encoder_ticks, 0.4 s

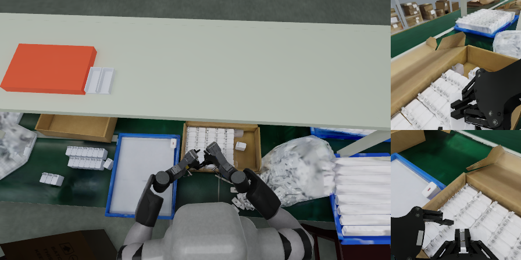R joints -6 28 -29 -127 29 49 -13, 399 -37 160, 70 43 -57, 53 -85 0, 7. L joints 8 19 22 -115 7 32 -37, 385 -12 135, 50 -70 -50, -84 -53 -9, 53. Camera 79 30 1228, 38 -2 -93, -9 -100 -1
1977,2372,1713,608,2373,2602,1898,7,2142,2267,2303,741,2128,2407,1629,53

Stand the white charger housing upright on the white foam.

1977,2372,1713,608,2373,2602,1898,0,2096,2226,2340,816,2145,2389,1645,42
